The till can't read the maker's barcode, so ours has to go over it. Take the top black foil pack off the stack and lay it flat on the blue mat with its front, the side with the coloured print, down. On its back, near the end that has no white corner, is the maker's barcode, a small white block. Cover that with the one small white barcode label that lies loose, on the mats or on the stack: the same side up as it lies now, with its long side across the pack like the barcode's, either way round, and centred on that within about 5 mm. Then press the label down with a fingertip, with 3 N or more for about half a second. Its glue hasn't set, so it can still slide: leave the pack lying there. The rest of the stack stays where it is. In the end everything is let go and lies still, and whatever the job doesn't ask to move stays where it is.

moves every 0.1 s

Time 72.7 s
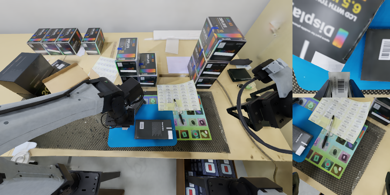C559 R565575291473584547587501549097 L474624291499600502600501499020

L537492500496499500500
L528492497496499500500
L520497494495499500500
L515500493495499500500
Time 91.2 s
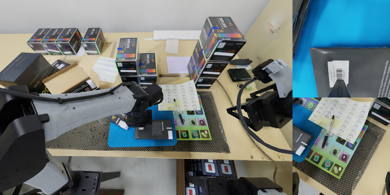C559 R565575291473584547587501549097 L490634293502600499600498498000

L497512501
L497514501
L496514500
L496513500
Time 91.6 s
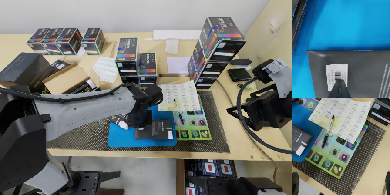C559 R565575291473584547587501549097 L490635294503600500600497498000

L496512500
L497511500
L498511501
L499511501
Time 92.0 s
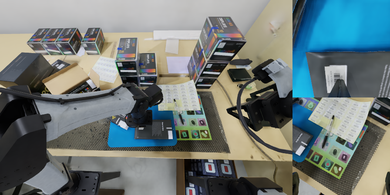C559 R565575291473584547587501549097 L490635294503600501600497498000

L499511501
L500511501498499502500
L501511502498499502500
L501511502498499502500
L501511502498499502500
L501510502
L501510502
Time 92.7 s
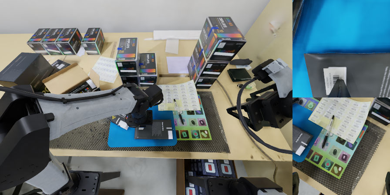C559 R565575291473584547587501549097 L490636294503600500600497498000

L501508502
L500506502
L500505501
L499505500
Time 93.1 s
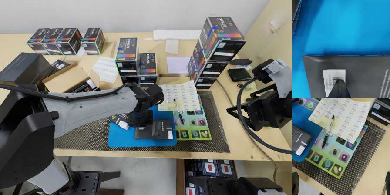C559 R565575291473584547587501549097 L491637294502600499600498498000

L498505500
L498505500
L498505500
L498505500
L499505500
L498505500
L498505500
L498508500
L498511500
L498513500
L499516500
L499516500
L498516500
L498516500
L498516500
L499516500
L499516500
L498516500
L498516500
L499516500
L498516500
L498516500
L499516500
L498516500
L498516500
L498516500
L499516500
L498516500
L498516500
L498516500
L500510500
L501505501
L502498501
L502492501
L502481501
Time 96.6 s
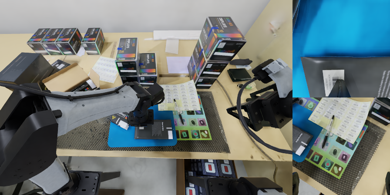C559 R565575291473584547587501549097 L492636295502600499600498498000

L501471500
L498459493500500501540
L493450484499500503540
L491445472499500503540
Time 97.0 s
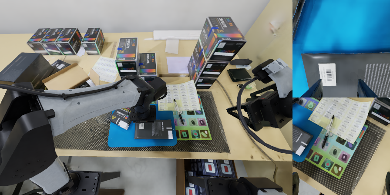C559 R565575291473584547587501549097 L494629296503600499600497498043

L490440464500499502540
L490451468500500502540
L489465478500499502531
L488478486500498502516
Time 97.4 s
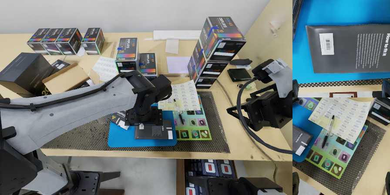C559 R565575291473584547587501549097 L494620290503600499600497497095

L488483489500498502506
L490483491
L490483491
L492485493
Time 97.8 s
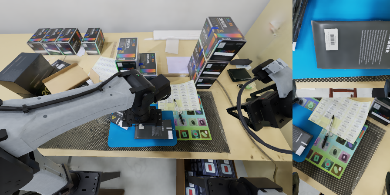C559 R565575291473584547587501549097 L493617289502600499600498499098

L494489495
L497496497
L499501498
hold
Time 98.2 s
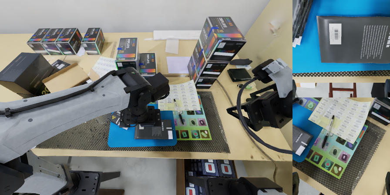C559 R565575291473584547587501549097 L491615287502600499600498499098

hold
hold
hold
L500502501
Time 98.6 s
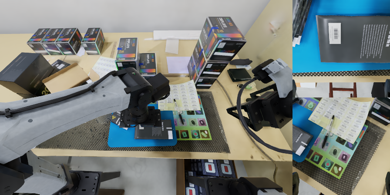C559 R565575291473584547587501549097 L491615287502600499600498499098

hold
hold
hold
hold
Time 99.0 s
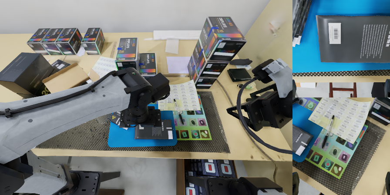C559 R565575291473584547587501549097 L491615287502600499600498499098

hold
hold
hold
hold
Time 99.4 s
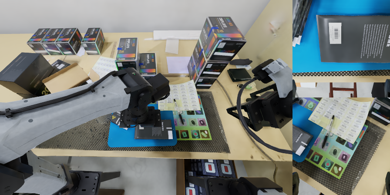C559 R565575291473584547587501549097 L491615287502600498600498499098

done
